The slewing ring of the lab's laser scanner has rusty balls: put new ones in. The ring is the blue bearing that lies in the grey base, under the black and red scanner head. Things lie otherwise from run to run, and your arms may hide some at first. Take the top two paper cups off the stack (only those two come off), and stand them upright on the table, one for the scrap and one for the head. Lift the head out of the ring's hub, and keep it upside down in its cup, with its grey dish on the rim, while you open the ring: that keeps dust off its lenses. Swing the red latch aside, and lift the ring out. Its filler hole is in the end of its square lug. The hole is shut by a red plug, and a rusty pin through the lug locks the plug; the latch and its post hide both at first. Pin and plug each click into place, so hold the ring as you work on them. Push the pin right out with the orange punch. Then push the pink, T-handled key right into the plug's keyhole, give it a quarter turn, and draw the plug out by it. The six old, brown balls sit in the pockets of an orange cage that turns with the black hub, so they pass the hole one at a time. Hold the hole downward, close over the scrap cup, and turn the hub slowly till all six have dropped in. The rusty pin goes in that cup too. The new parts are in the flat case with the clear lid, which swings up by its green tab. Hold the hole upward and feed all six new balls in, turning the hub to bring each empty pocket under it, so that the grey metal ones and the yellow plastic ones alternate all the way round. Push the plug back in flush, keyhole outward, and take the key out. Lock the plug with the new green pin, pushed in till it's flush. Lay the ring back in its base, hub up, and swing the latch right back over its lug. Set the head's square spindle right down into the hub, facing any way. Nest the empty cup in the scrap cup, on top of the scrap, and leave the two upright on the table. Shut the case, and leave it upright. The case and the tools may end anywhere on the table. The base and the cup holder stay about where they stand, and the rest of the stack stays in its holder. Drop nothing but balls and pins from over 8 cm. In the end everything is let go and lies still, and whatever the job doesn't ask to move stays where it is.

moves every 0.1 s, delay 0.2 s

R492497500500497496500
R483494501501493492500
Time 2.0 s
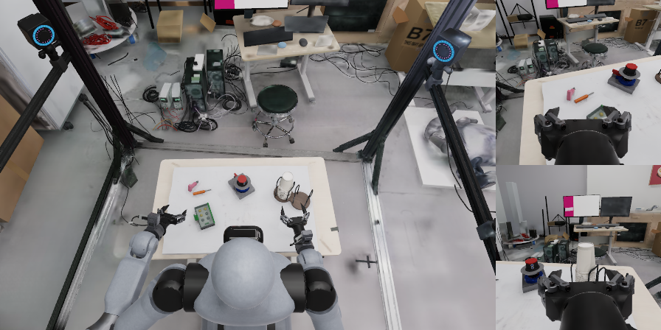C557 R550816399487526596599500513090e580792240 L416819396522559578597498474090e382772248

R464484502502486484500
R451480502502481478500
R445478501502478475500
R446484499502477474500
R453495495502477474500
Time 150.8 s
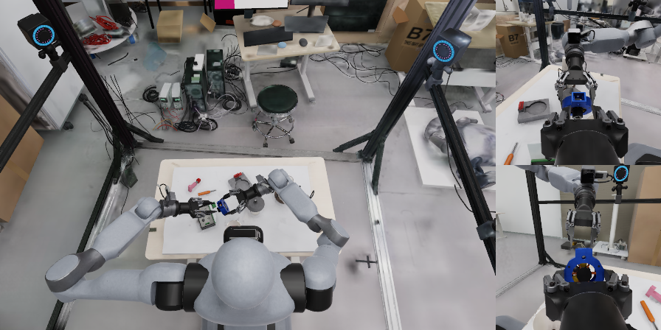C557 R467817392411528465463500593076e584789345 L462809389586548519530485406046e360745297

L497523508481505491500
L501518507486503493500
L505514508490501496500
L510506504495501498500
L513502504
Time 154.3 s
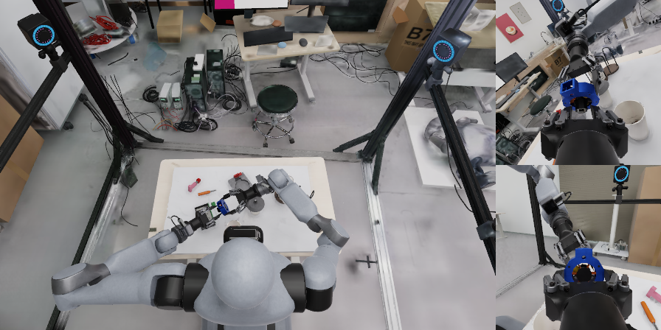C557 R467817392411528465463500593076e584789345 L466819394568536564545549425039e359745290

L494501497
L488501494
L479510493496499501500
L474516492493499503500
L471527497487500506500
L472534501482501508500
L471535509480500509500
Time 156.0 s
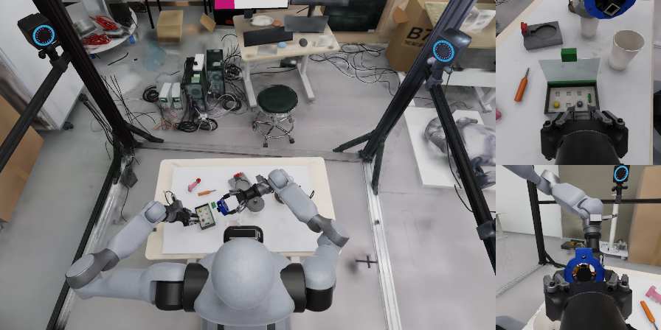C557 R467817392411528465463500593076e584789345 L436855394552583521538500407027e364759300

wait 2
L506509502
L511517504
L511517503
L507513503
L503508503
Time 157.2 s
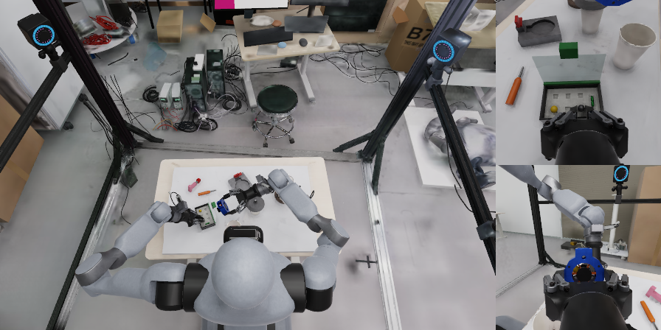C557 R467817392411528465463500593076e584789345 L441862396552583521537500407015e367765303

L500501500500500500488
L500501500500500500488
L498493499
L497485499
L501468498501500498490
L507456498502500496490
L515446497504500493490
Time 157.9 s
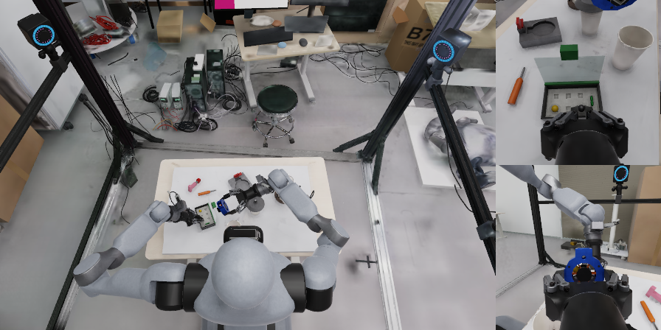C557 R467817392411528465463500593076e584789345 L441856395553582521537499407014e365761302

L521442496504501491490
L523441495504501490490
L523440496505501490490
L523441495505501491490
L523440495505501491490
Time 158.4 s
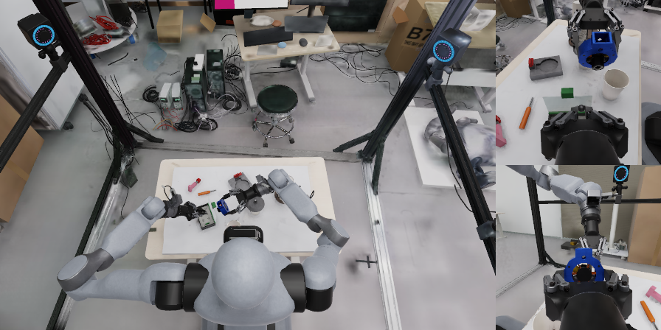C557 R467817392411528465463500593076e584789345 L450828394565571526538500407014e361750297

L523440495504501490490e495479491
L523441495504501490490e496480492
L527462495505501489490
L530484495506502489490
L522505495502501493490
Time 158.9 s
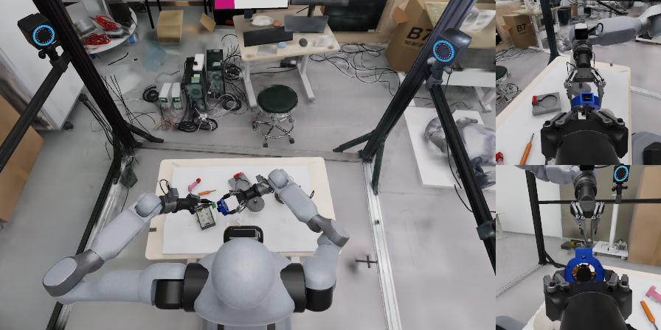C557 R467817392411528465463500593076e584789345 L462800394577555532537502407014e359741293

L512512498
L505508500
L501503500
hold
hold
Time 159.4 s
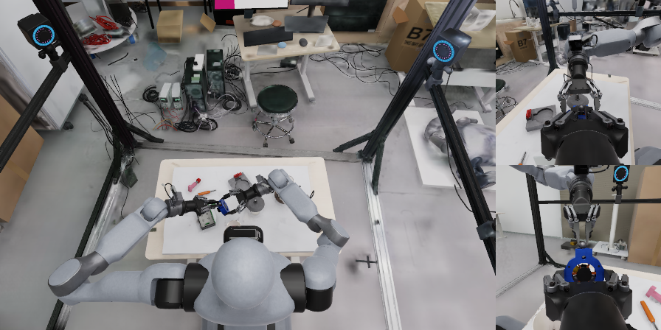C557 R467817392411528465463500593076e584789345 L468803393581550532536501407014e360745293

L499500500500500500514
L499500500500500500513
L490503497500500500511
L482505493
L480516494495501498522
L485524495490503496521
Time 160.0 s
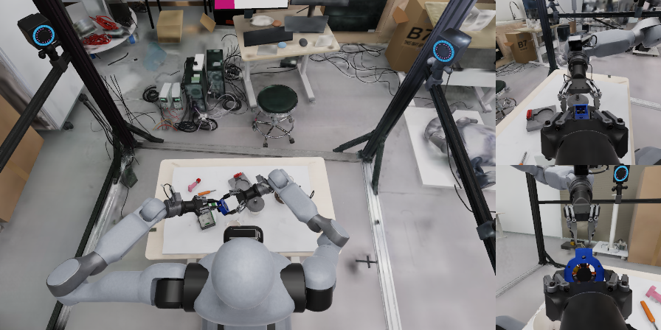C557 R467817392411528465464500593076e584789345 L465804392581549532536502407025e360746293

L491531501487503493515
L496533505487503492500
L502527506490502494500
L505519507493501496500
L510507506497501498500
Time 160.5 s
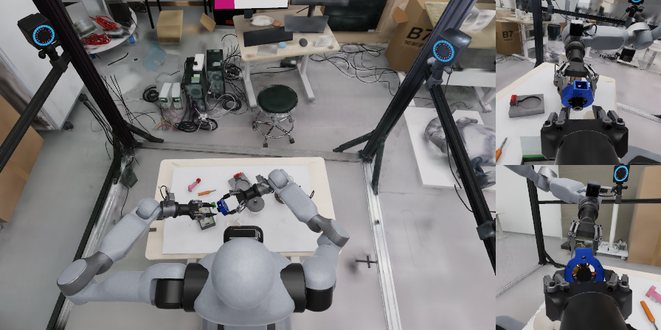C557 R467817392411528465464500593076e584789345 L462817390588545517529480406046e362756296

L513503505
L511499503
L509499501
L505499500500500500460
L503499499500500499460
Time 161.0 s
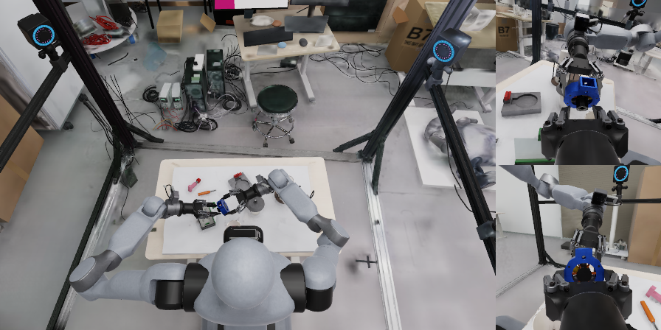C557 R467817392411528465464500593076e584789345 L466820392589544516528477407046e366763299

L501499499499500499466
L501499500499500500478
L500499500503499501477
L500499501506498502477
L500499500512496504490
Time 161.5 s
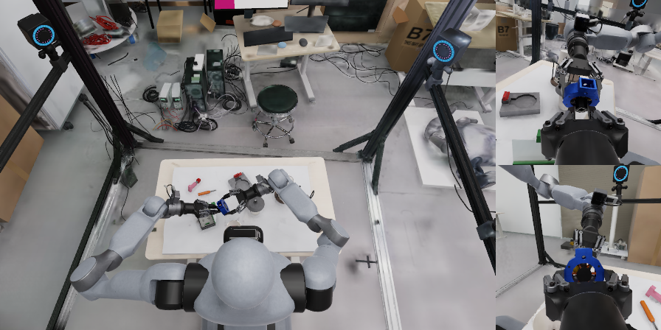C557 R467817392411528465464500593076e584789345 L467820392589544516528477407024e366763299

L500499501517495506490
L500498499519494507490e491480480
L500498499520493507490
R500500498 L500499498520493507490
L500499498520493507490
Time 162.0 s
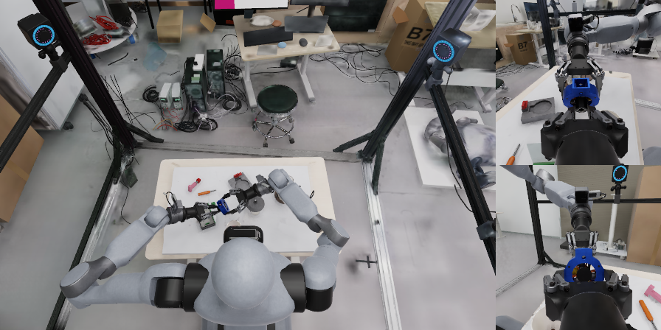C557 R467817392410528466464500593076e584789345 L467820393581545538539509408024e362756292

L500499499519494507490
L500499499519494507490
L500499499520493507490
L500499498520493507490
L500500499518493506490
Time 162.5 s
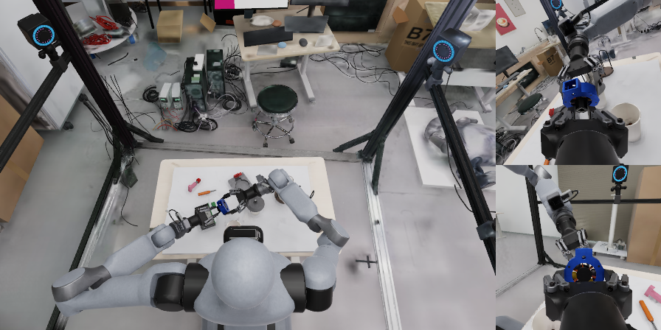C557 R467817392410528466464499593076e584789345 L466819394569537563545547424024e361751286

L500500499516494506490
L500500499511496504490
L500500500507497502490e505512491
L500500501503499501490e503508494
hold
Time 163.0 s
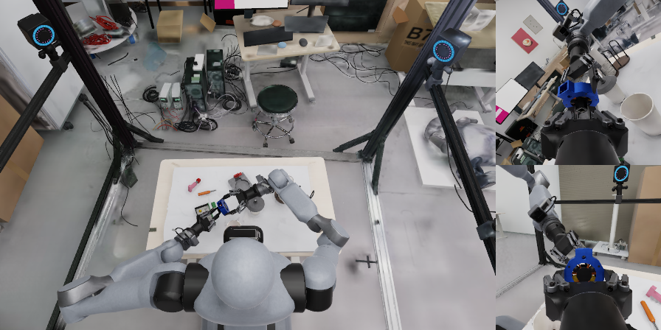C557 R467817392411528465463500593076e584789345 L466819394559525576545568442024e363756282

L500499501500500500515
L500499500500500500515
L500499500500500500514
hold
hold
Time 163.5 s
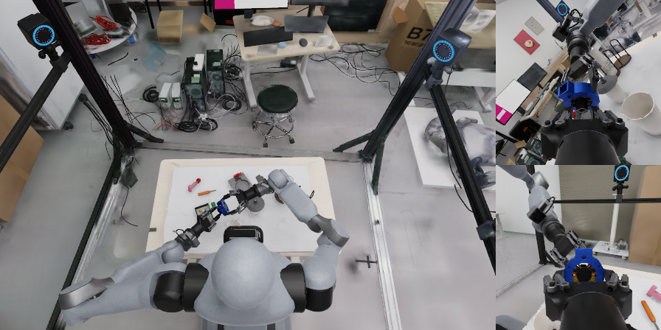C557 R467817392411528465463500593076e584789345 L466819394559525576545568442038e363757281

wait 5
L492501497
L485503493
L476514495494499501500
L471523499488499502500
L469531511481499503500
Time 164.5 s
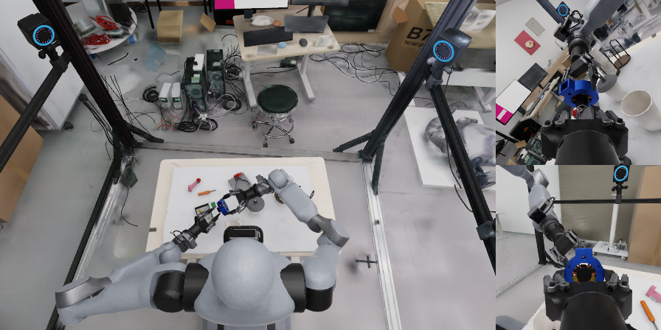C557 R467817392411528465463500593076e584789345 L461821392559528576546565440038e362753282

L471537519476498504500
L471534525476498504487
L474531525477498503487
L473531526478497503491
L474530526478497503500
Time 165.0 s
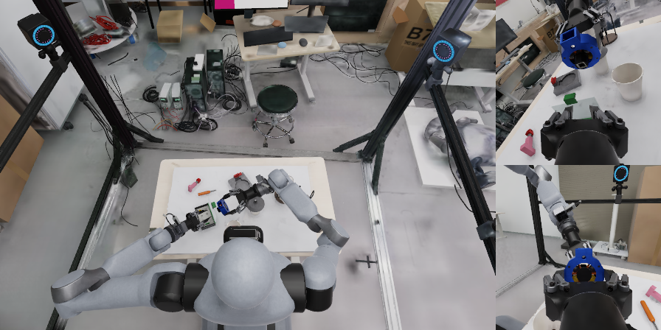C557 R467817392411528465464500593076e584789345 L448840397556560557544536418028e362752288

L473530524478499503500
L473527525479500503500
L472518521483504505500
L473509517487507506500
L482503513493504504500
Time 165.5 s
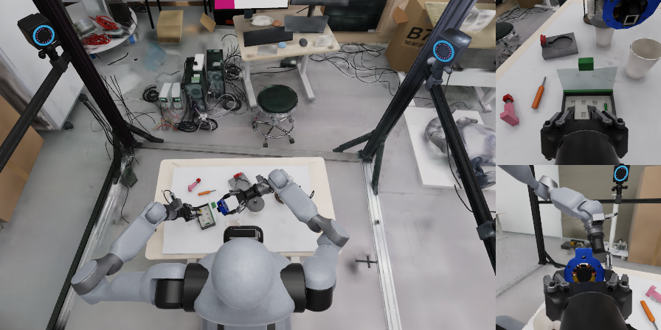C557 R467817392411528465464500593076e584789345 L436854404554580527541504409027e367766299

L493501508
L499502501
hold
hold
hold
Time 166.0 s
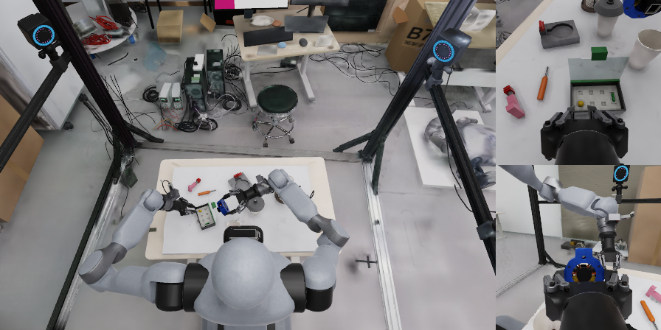C557 R467817392411528465464500593076e584789345 L431854407552583521538500407027e370769307

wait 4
L507510502
L513520504501500499500
L513519502
L506513501
L502505502500499500474
L501502501500500500474
L499500500500500500484
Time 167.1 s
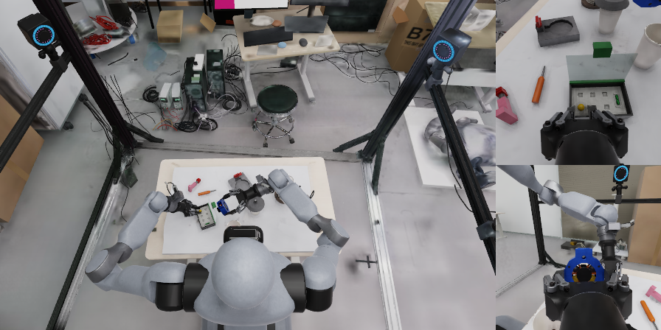C557 R467817392411528465464500593076e584789345 L436861408552582521538500407017e372772308

L500500500500500500488
L500500500500500500488
L500500500500500500488
L498492499
L497483499
L502466497501500498490
L510455494503500495490
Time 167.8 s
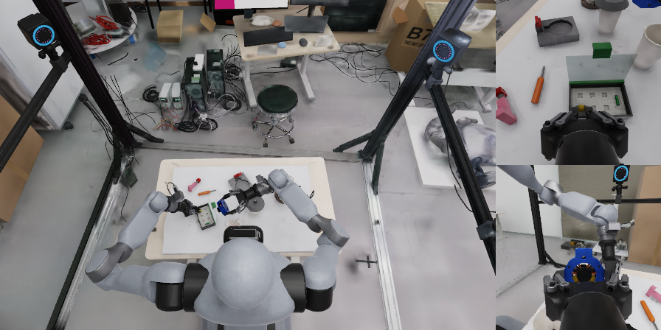C557 R467817392411528465464500593076e584789345 L435859408552583521538499407013e371771307

L519446489504501493490
L525444485504501491490
L528441485505501490490
L527442484504501491490
L527442484504501491490
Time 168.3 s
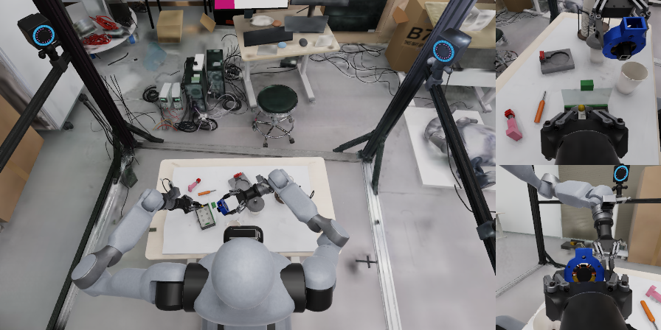C557 R467817392411528465464500593076e584789345 L444833403563573526538500408013e365761301

L528442484505501490490
L527443483505502490490
L527443483504502491490
L530464483505501490490
L535486482506501489490
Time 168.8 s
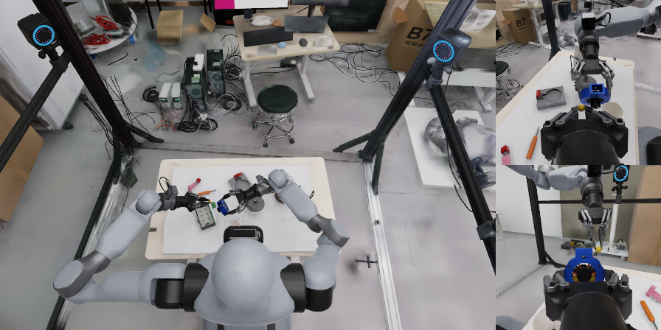C557 R467817392411528465464500593076e584789345 L458804397575559530537500407013e361752294

L525508485501501494490e504517494
L514513494e507525499
L506507501
L501502501
hold
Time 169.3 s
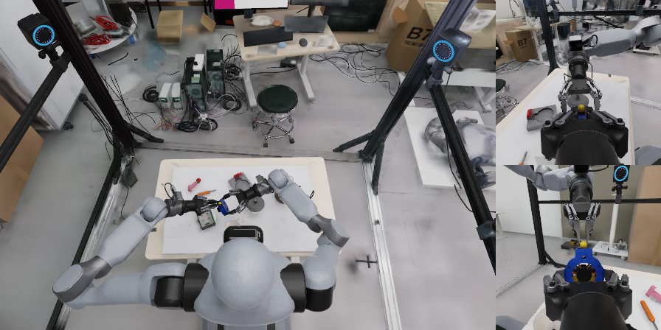C557 R467817392411528465464500593076e584789345 L468803393580550532536501407013e361752291

hold
hold
L500500500500500500514
L500500500500500500513
L500500500500500500511
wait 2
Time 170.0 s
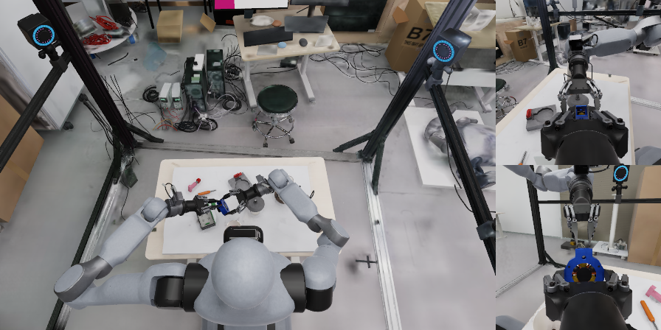C557 R467817392411528465464500593076e584789345 L468803393580550532536501407025e361753291

hold
R503500504504501500490 L491499498
R505500507509502499490 L483499495
R513500517519503497490 L474511501496496502513
R518499523528504495490e531480497 L470523506492493502513
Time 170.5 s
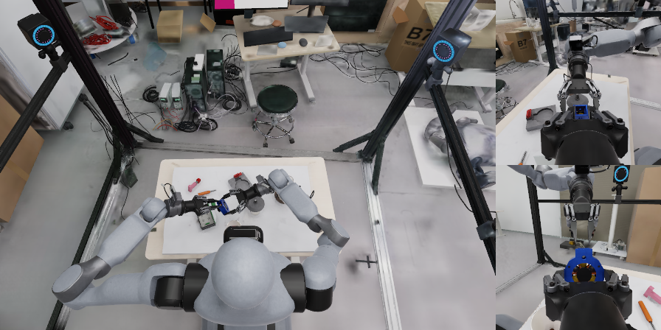C557 R468817393410531468465494593076e587788344 L465802392581550532536501407025e361752291

R522497528532505495490e535479494 L469534516488490503510
R523497526533504494490 L470542523485487505500
R520498525533504494490 L474541529487487505500
R520497526534504495490 L474538532489488506500
R519497524531504496490 L473535535491488507500
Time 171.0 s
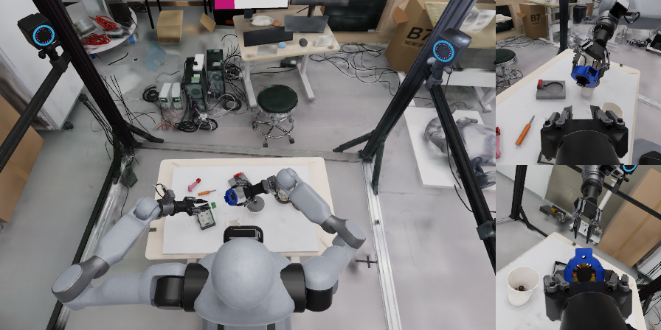C557 R478818409412548499470447579076e599782340 L450820399571562534553486416039e362755292

R518498521528504496490 L474533537492488507500
R512498514519502497490 L474530539494489508500
R507498507511501498490 L475528540495491509500e511511532
R504498504506501499490 L476524542497492509500e508501535
R502499501 L476523542498492510500
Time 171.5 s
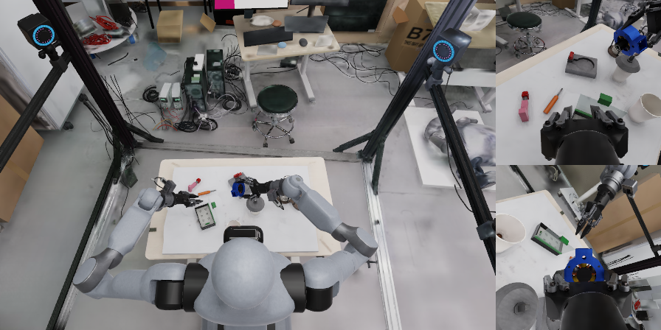C557 R484817419415547524470420553076e607780333 L436836417555575536570483430039e368766304

L477522541498493510500
L477520541499494511500
L477518539499494511500
L480517536499495510500
L484513526500496507500
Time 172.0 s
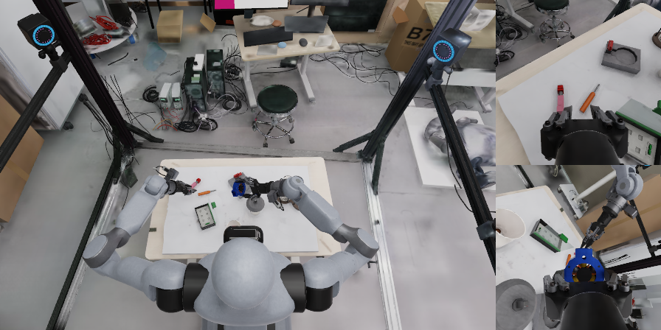C557 R485817419415547525470420551076e607780332 L424847437536584540580494440039e371762321

L489508517500497504500
L494505506e503495508
L499501502
hold
hold
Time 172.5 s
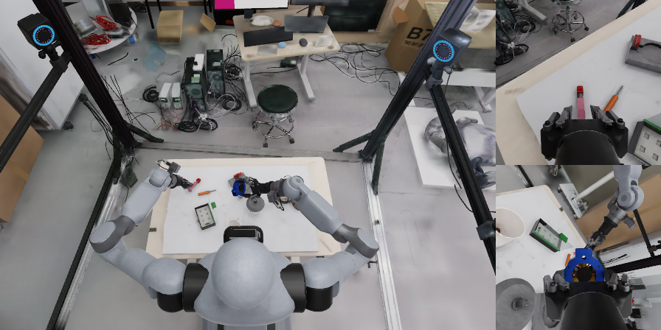C557 R485817419415547525470419551076e607780332 L420850445528587541582499443039e374760331

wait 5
L504512505500499500500
L508524510500498500500
L511530510
L508528509499498500500
L502519507e509500512
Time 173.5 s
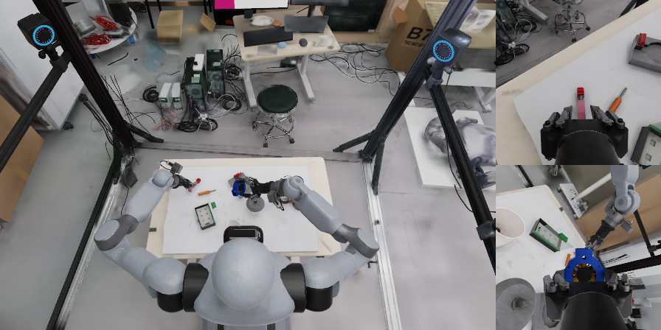C557 R485817419415547525470419551076e607780332 L423857448528587541583500445039e377761334

L502512504e505494510
L498505503500500501462
L500502501500500500462
L500501500500500500474
L500501500500500500485e500496502
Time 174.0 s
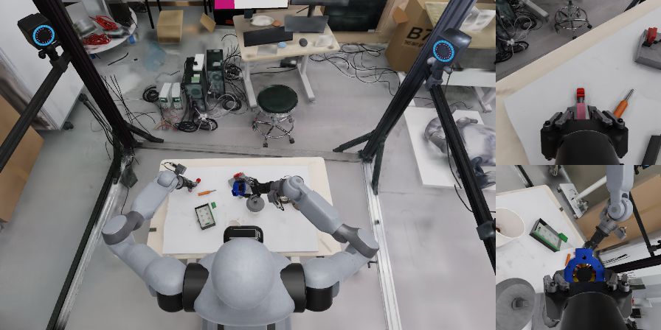C557 R485817419415547525470419551076e607780332 L424862450527587541584500446016e380762338

L500501500500500500485
L498501500500500500485
L498501500
L498501500
hold
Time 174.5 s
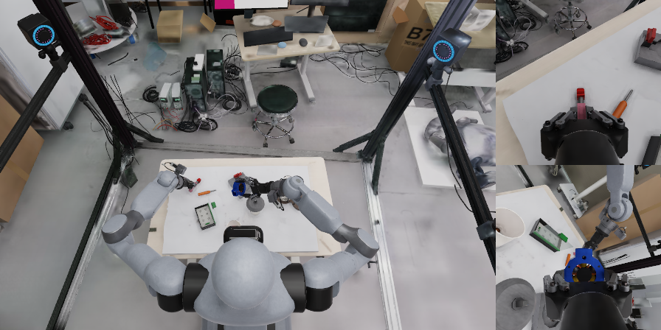C557 R485817419415547525470419551076e607780332 L424862450528587542584499446016e380761338

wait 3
L498494499
L498488497
L501474494
L506463492500500499490
L517459485498500497490e485471495
L526460479496500495490e485456501
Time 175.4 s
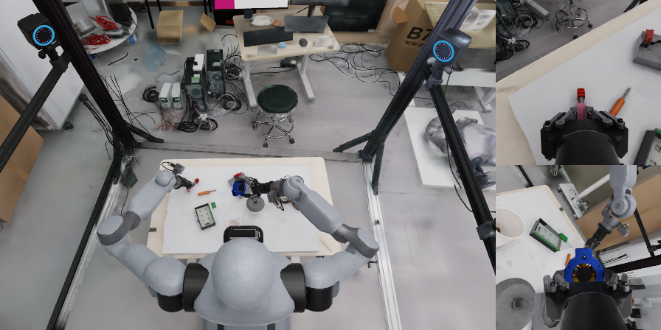C557 R485817419415547525470419551076e607780332 L422855447527587541585499447017e376756336

L533464470495501496490
L534466466494500496490
L539467462493500495490
L539466463493500495490
L540465462493500494490
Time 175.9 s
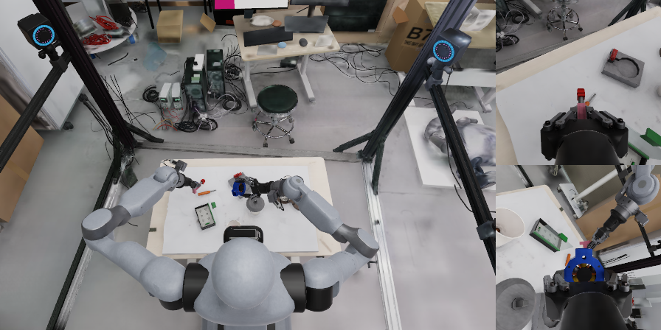C557 R485817419415547525470419551076e607780332 L438837433535588533586484451017e371737335

L540464461493499494490
L539465461493499494490
L540465460493500494490
L539465460493499494490
L539466459493498494490
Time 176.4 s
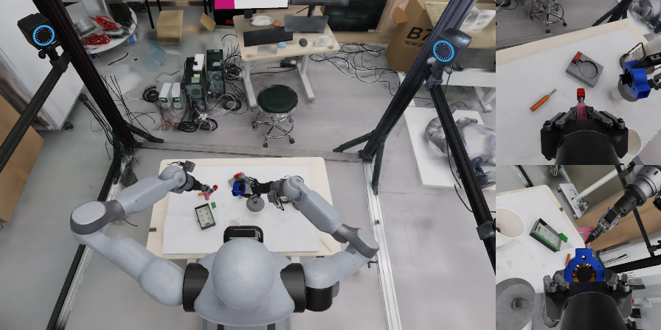C557 R485817419415547525470419551076e607780332 L457820415544587523585468458017e370721334

L537469456491495493490
L535472454490493493490e498483492
L526484475494496496490e504483502
L517496495498499499490
L508501503
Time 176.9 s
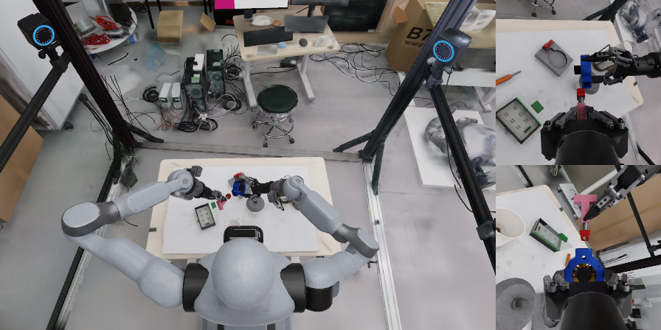C557 R485817419415547525470419551076e607780332 L475807397552584515584453472017e370714332

L502500501
hold
hold
L503501503501501501490
L504503506503501502490
L505503508503501502490
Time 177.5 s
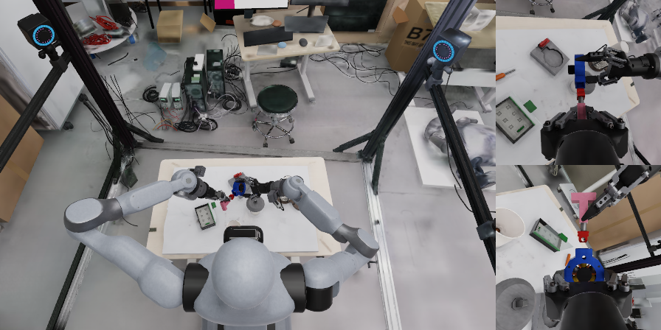C557 R485817419415547525470419551076e607780332 L477807398552584515584453472017e372712335

L506503507e510489510
L506503508e511487511
L504503508
L504503508
L505503508
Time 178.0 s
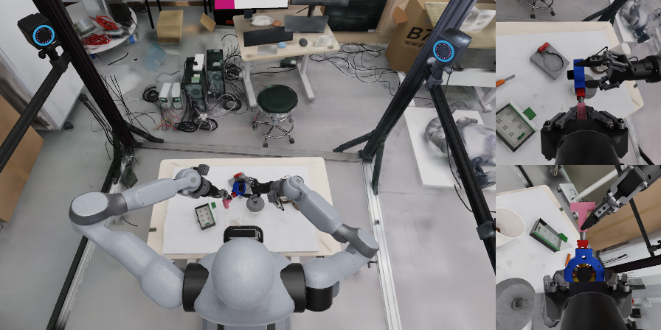C557 R485817419415547525470419551076e607780332 L479809402550585516585456471017e375709339

L505503507e510491509
L505502507e511488509
L502502505
L502501503
L501500502
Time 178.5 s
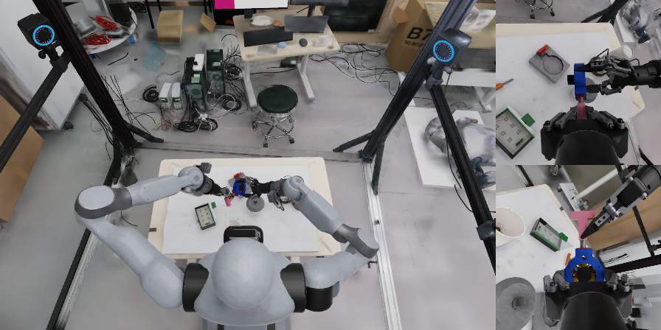C557 R485817419416547525470419551076e608780332 L481811405550585516585455471017e379706343

Le503495502
Le503495501
hold
hold
hold
